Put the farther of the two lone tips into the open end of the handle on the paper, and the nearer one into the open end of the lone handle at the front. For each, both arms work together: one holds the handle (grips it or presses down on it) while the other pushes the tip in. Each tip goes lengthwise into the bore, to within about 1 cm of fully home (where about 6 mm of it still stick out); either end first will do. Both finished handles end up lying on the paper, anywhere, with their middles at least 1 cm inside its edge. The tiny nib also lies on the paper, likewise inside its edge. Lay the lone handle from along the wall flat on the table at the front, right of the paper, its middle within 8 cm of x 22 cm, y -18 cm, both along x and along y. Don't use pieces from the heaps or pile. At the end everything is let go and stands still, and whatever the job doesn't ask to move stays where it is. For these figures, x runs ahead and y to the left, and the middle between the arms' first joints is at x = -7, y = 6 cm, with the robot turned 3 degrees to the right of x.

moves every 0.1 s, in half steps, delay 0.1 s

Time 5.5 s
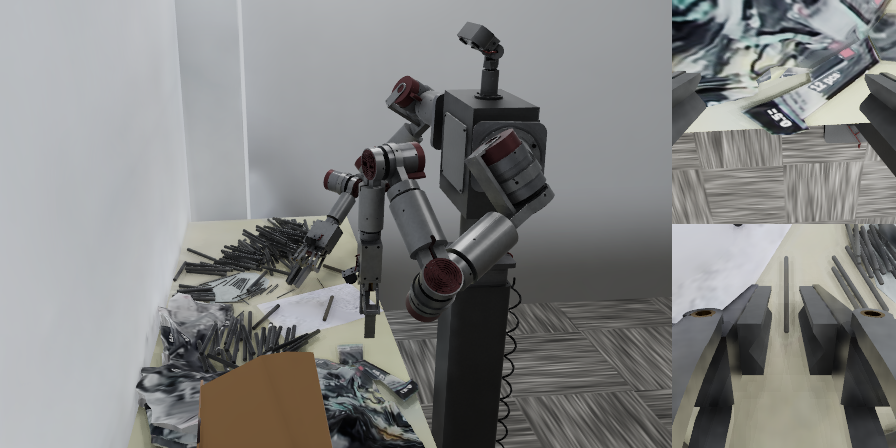C520 R469711696450561439423499563016e538669809 L516677567498600503494497600082e546631529

R502504500
hold
hold
hold
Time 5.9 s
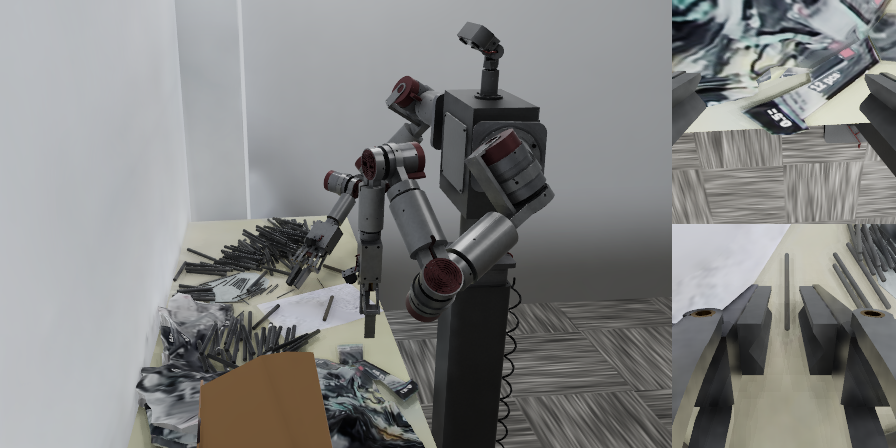C520 R469711696450561439422499563016e538669809 L516677567498600503494497600082e546631529

hold
R500502500
R500504500
R500504500
R500504500
R498504500
R498504500
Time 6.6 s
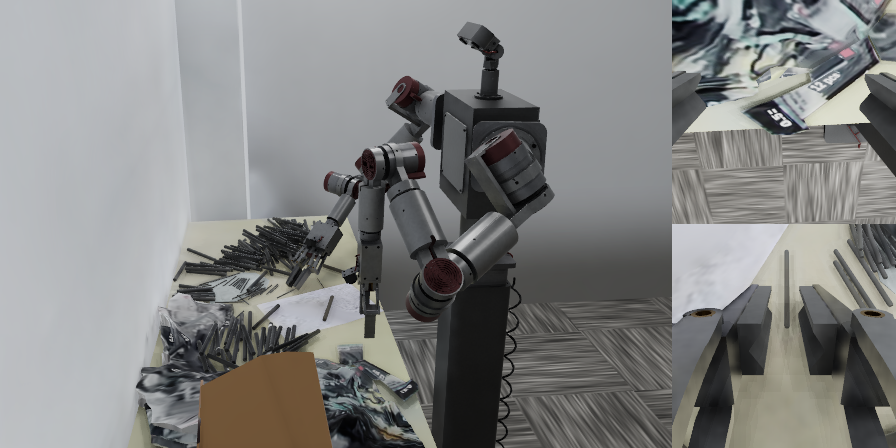C520 R469712696450561439422499563016e539669809 L516677567498600503494497600082e546631529

R500504500
R500506500
R500506500
R500506502
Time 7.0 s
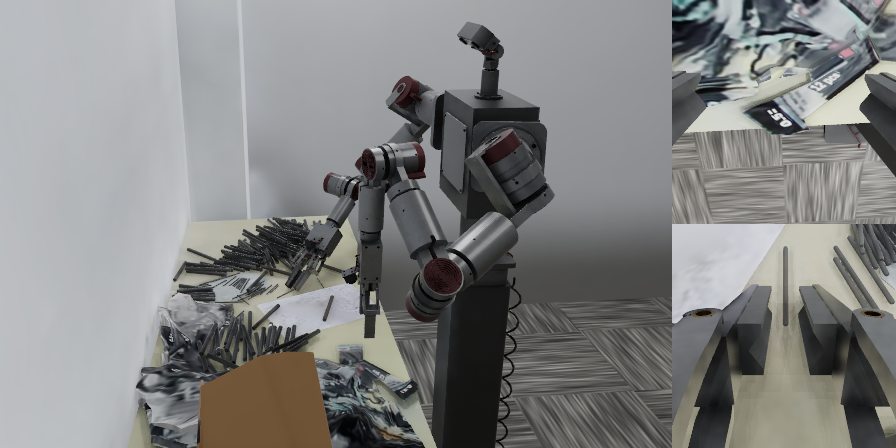C520 R469713696450561439422499563016e539669809 L516677567498600503494497600082e546631529

R500504500
R500504500
R500504500
R500506500
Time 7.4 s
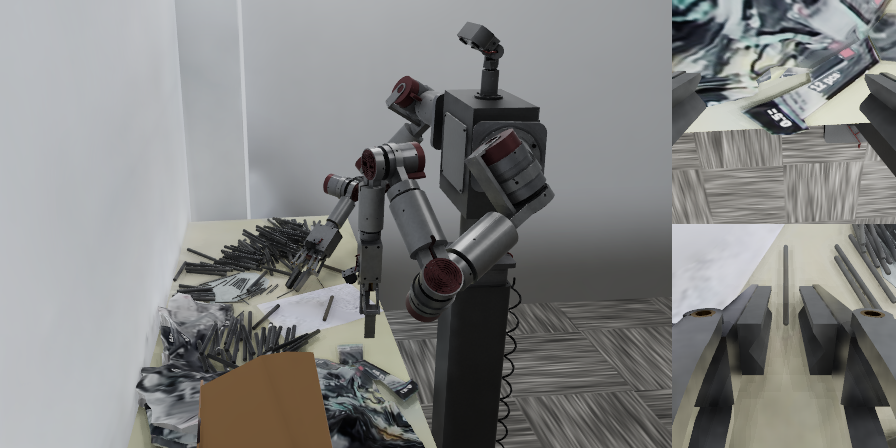C520 R469713696449560438422499563016e539669809 L516677567498600503494497600082e546631529

R500506500
R500500500
hold
hold
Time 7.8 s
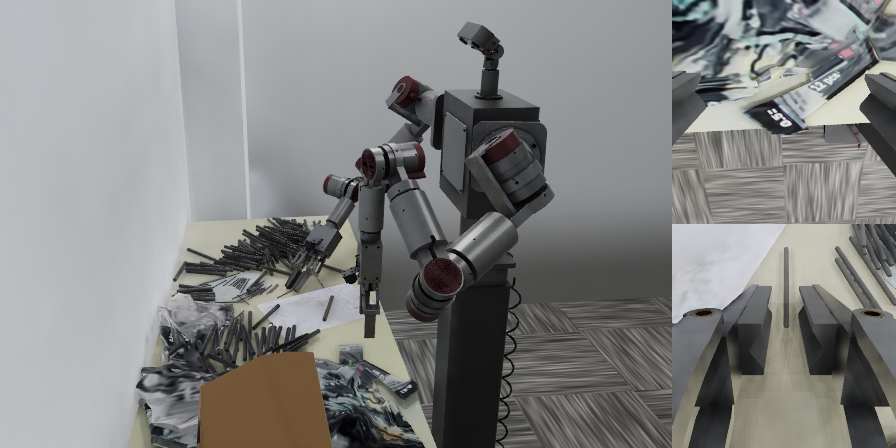C520 R469713696449560438422500563016e539669809 L516677567498600503494497600082e546631529

hold
R500502500
R500504500
hold
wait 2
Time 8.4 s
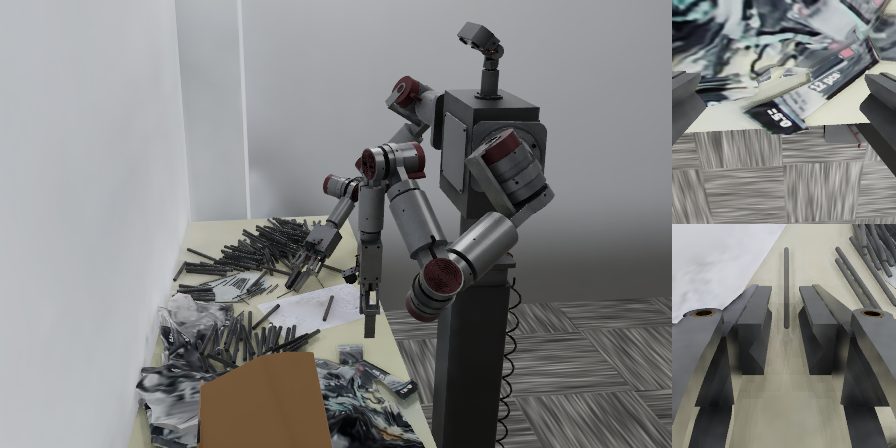C520 R469713696449560438422500563016e539669809 L516677567498600503494497600082e546631529

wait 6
R500500500498500498500
hold
hold
hold
hold
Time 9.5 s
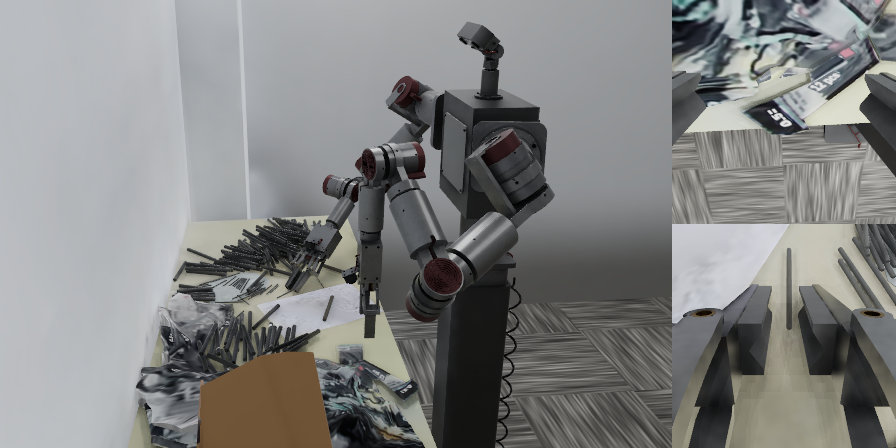C520 R469713695450560438422500563016e539669809 L516677567498600503494497600082e546631529

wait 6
R500502500500500502495
R500500500500500502495
R502500500500500500495
R500502502500500500495
R500502502500500500495
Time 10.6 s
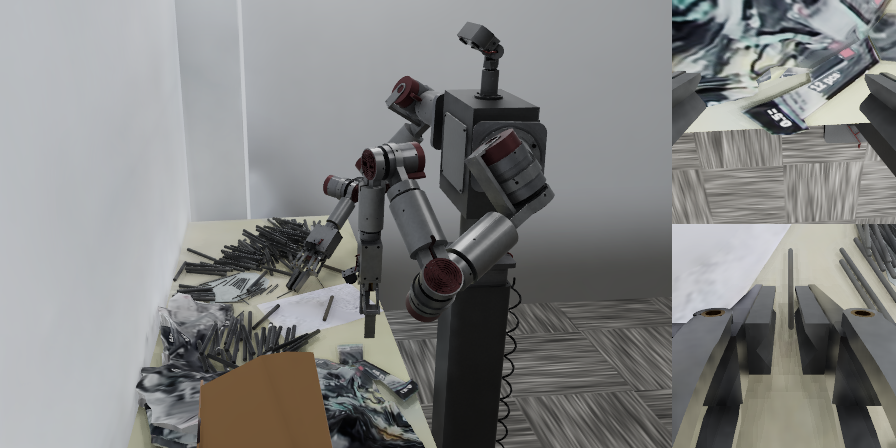C520 R469713695450560437422500563008e539669809 L516677567498600503494497600082e546631529

hold
hold
hold
hold
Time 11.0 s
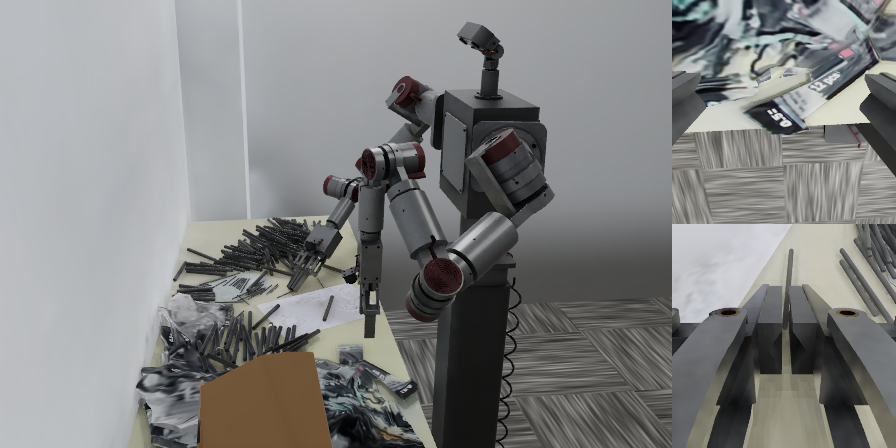C520 R469713695450560437422500563003e539669809 L516677567498600503494497600082e546631529

hold
R500500500500500500496
hold
hold
hold
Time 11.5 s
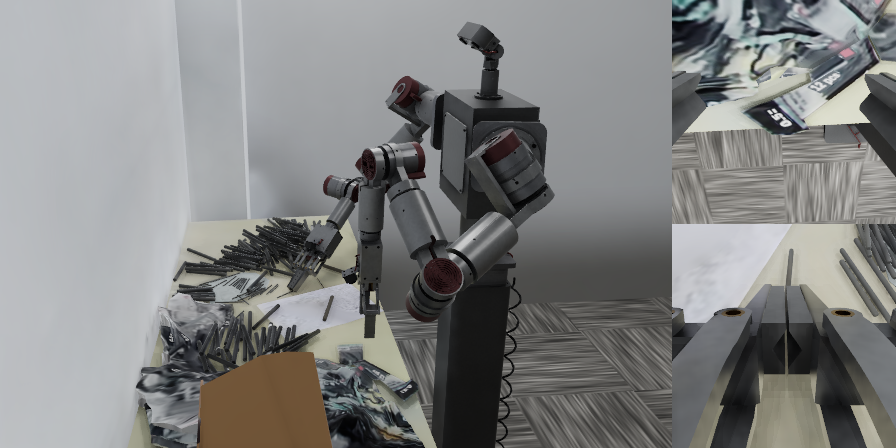C520 R469713695450560437422500563001e539669809 L516677567498600503494497600082e546631529

hold
R500500500500500500508
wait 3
R500494500
R500490500
R500486500500498500500
R500486498500494500500
R498490498500490500500
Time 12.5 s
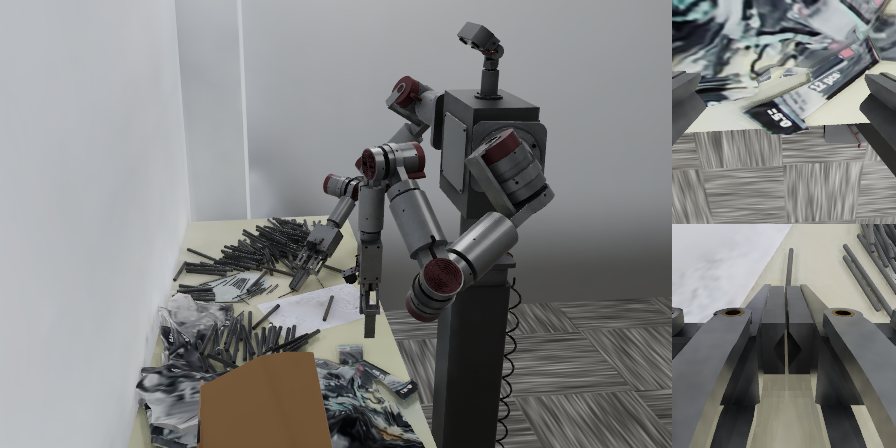C520 R470712695452561437421501561001e538668810 L516677567498600503494497600082e546631529

R496494498500488500500
R496496498500486500500
R498496498500486502500
R498496500500488502500
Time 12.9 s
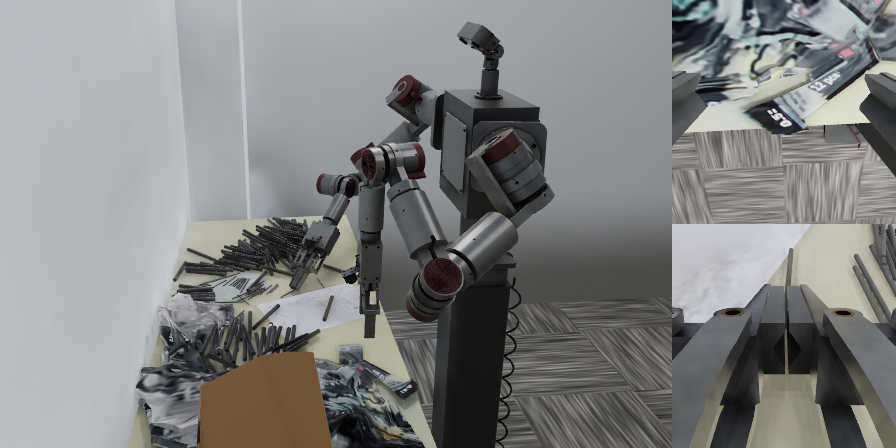C520 R471712694458561433415500552001e533665813 L516677567498600503494497600082e546631529

R498498500498488500500
R496498498498486500500
R496496498500486500500
R496496498500488500500
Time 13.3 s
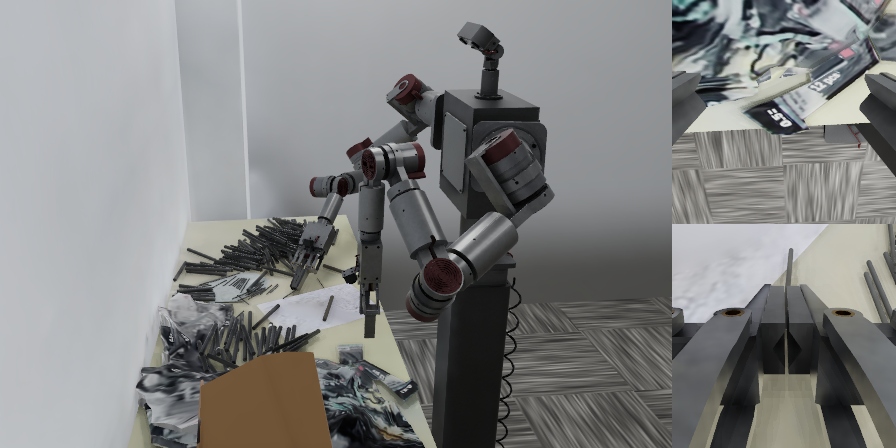C520 R471712694466561429410500543001e529662816 L516677567498600503494497600082e546631529

R496496498498488500500
R498496498498486500500
R496496498500488498500
R496496498500488498500
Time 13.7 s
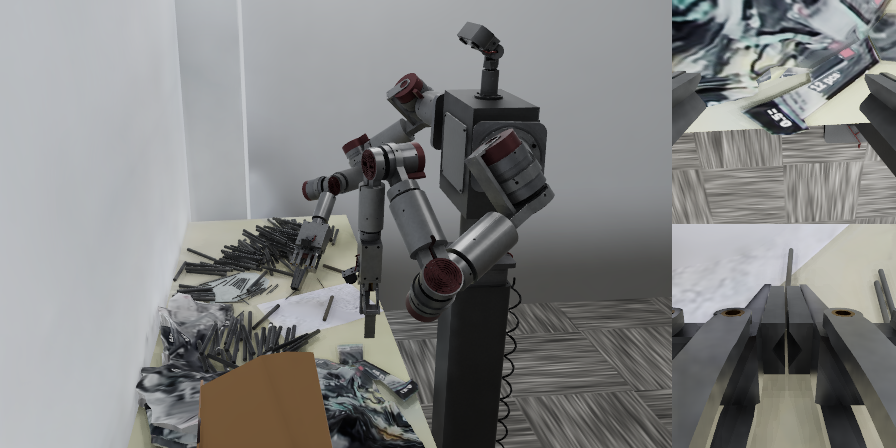C520 R471712693473561426406500534001e525660817 L516677567498600503494497600082e546631529

R498496496498486500500
R498496496498488500500
R498496498500488500500
R498496498500486500500
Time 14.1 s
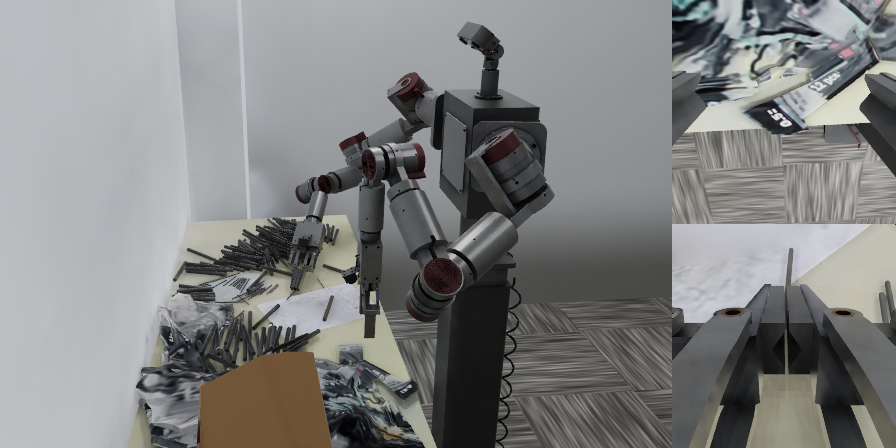C520 R471712693481561423403499524001e522658816 L516677567498600503494497600082e546631529

R498496496498486498500
R498496496498488498500
R500496496500488500500
R500496496500486500500
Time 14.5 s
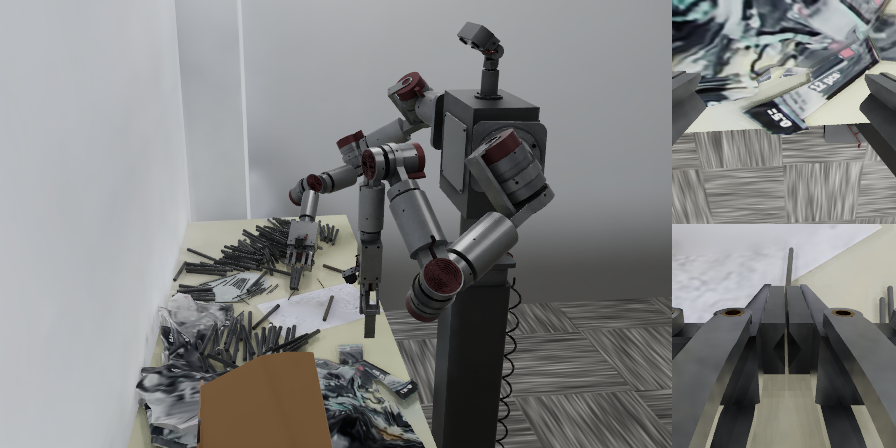C520 R471712693489562422401499514001e519656814 L516677567498600503494497600082e546631529

R499496494498486500500
R499496494498488498500
R500496496500488498500
R500496496500486500500
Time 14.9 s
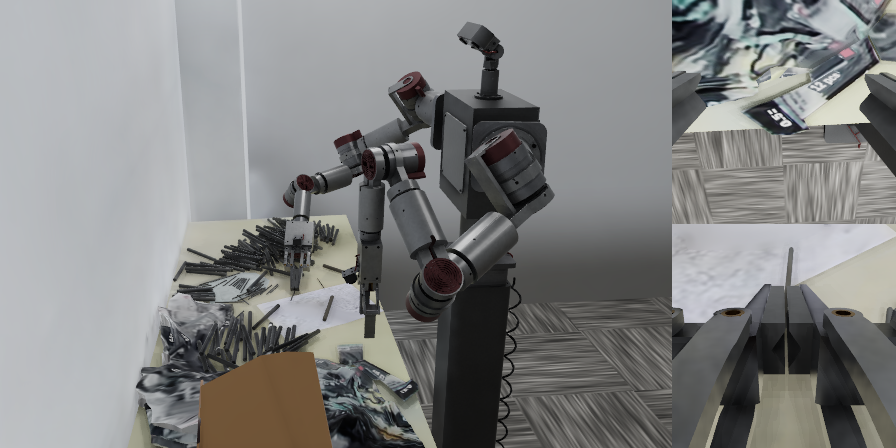C520 R471712693497562421400500503001e516655810 L516677567498600503494497600082e546631529

R501496494500486500500
R501496494498490500500
R498496496498492500500
hold
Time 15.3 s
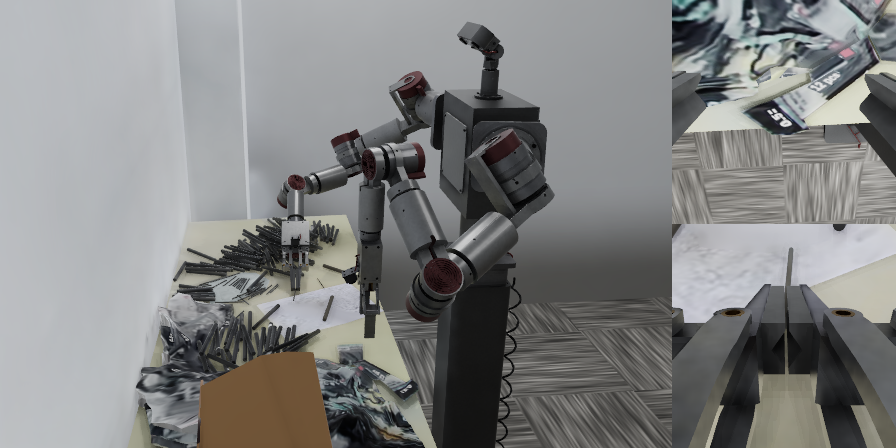C520 R472712692504562421400500495001e514654807 L516677567498600503494497600082e546631529

R498496496
R498498498
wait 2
R498502500500500500490
R500504500
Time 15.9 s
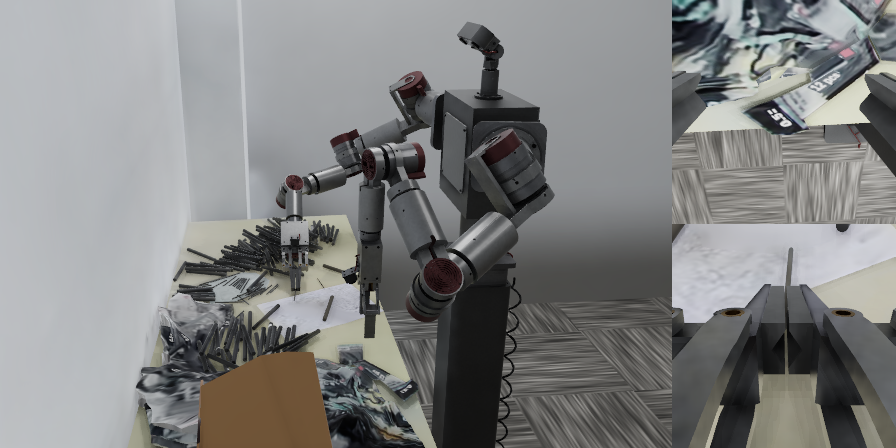C520 R472712692505562421400500494001e514654806 L516677567498600503494497600082e546631529

R500504500
R500504500
R500506500
R500506500
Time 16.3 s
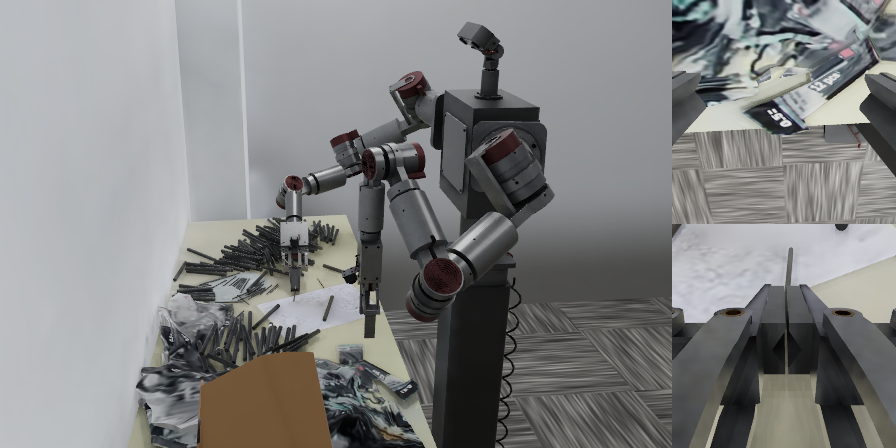C520 R472713692505561421400500494001e514654806 L516677567498600503494497600082e546631529

R500506500
R500504500
R500504500
R500504500
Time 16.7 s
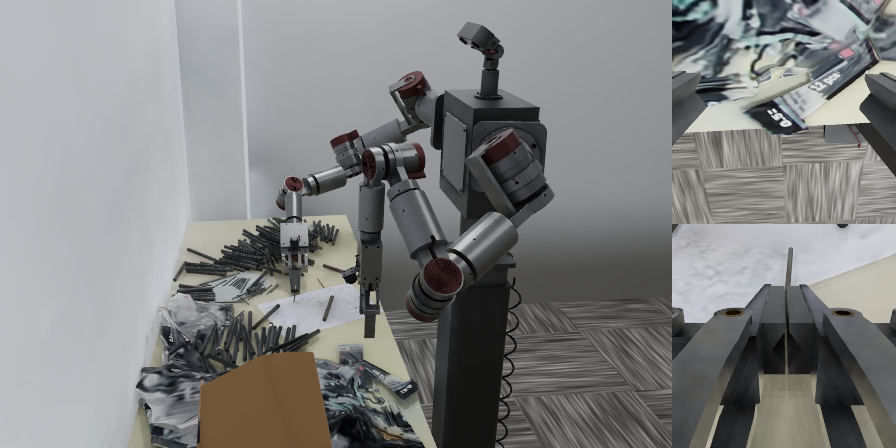C520 R472713692505561421400500494001e514654805 L516677567498600503494497600082e546631529

R500506500
R500500500
R500500500
hold
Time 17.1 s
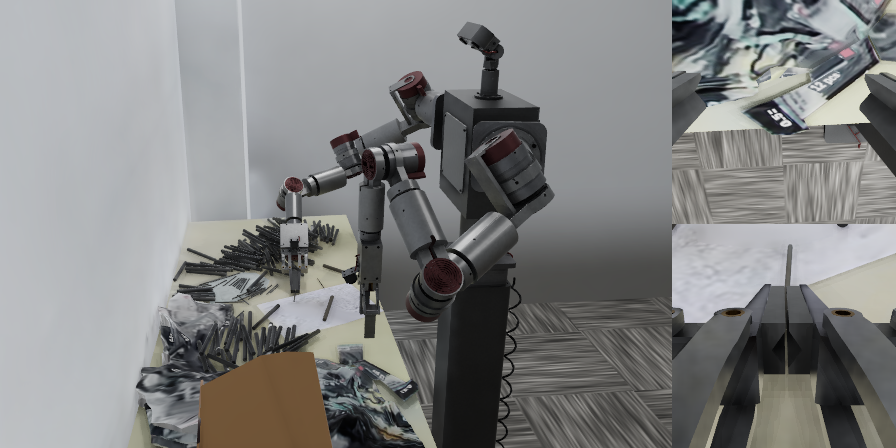C520 R472713692505561421400500494001e514655805 L516677567498600503494497600082e546631529

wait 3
R500502500500500500514
R500502500500500500509
R500500500500500500506
hold
hold
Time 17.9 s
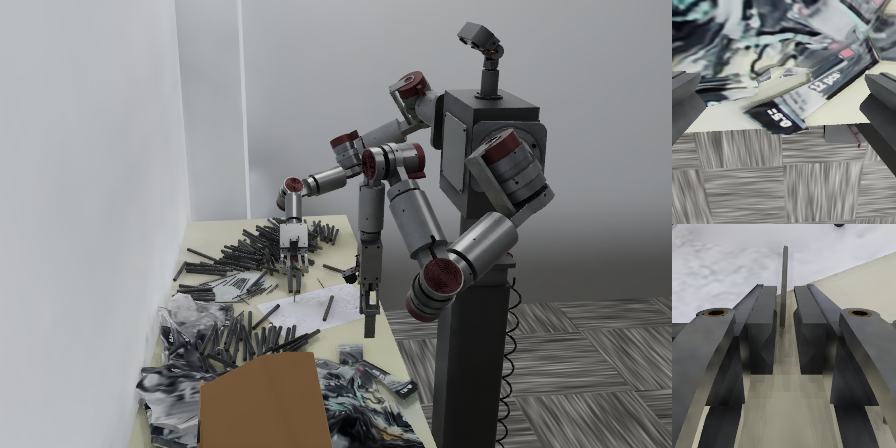C520 R471713692504561421400500494010e514655805 L516677567498600503494497600082e546631529

hold
R500500500500500500495
R500500500500500500495
R500500500500500500494
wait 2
